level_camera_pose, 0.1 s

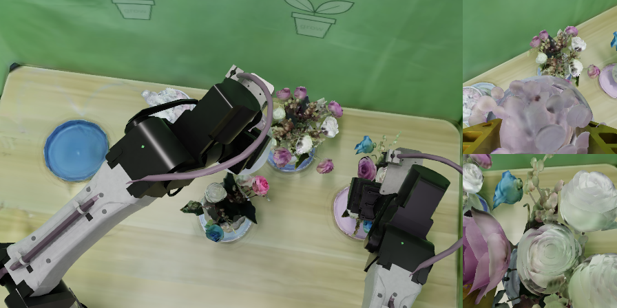R 269 900 262, 13 78 61, 98 0 -20, 67. L 15 756 322, 37 77 52, 81 1 -59, 52. Camera 1081, 0 94 34, 100 0 0
R567725315513578561598500480067 L504689330537577552581501441052

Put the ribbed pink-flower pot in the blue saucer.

R567728315512580559598500481027 L493685332534574558586501449010
